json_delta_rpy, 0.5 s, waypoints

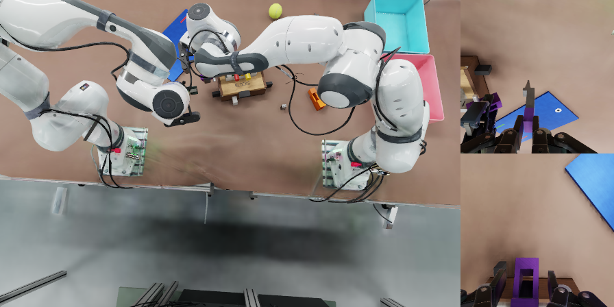R 309 144 113, -1 3 -100, 97 26 0, 51. L 157 217 247, 52 14 -85, -26 97 0, 12. Camera -246 9 1035, 22 1 -98, 6 -100 0

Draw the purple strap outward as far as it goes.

{"right": {"position": {"x": 0.9, "y": -1.9, "z": -0.3}, "rotation": {"roll": -0.1, "pitch": -0.2, "yaw": -0.4}, "grip": 0.12}, "left": {"position": {"x": -0.2, "y": 0.0, "z": -0.1}, "rotation": {"roll": 0.0, "pitch": 0.1, "yaw": 0.0}, "grip": 0.00}}
